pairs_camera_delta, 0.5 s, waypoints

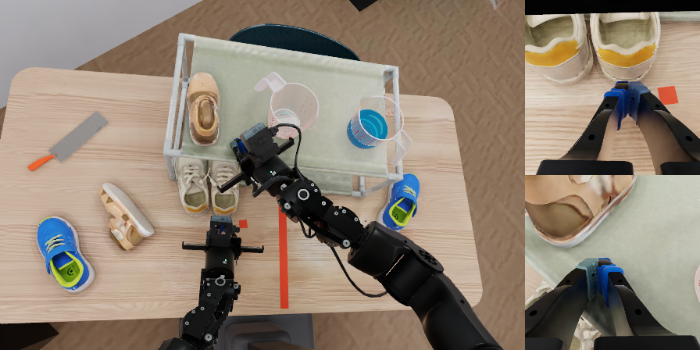R -50 -57 705, -59 -54 61, 79 -55 28, 0. L -86 110 813, -8 -57 82, 99 8 15, 0. Camera 864, 17 -27 -95

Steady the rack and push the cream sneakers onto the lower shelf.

R: position x=+0 y=+7 z=+8 rotation rx=-1.9 ry=+1.0 rz=-0.6 | L: position x=-18 y=+3 z=-29 rotation rx=+2.9 ry=+0.1 rz=+1.3
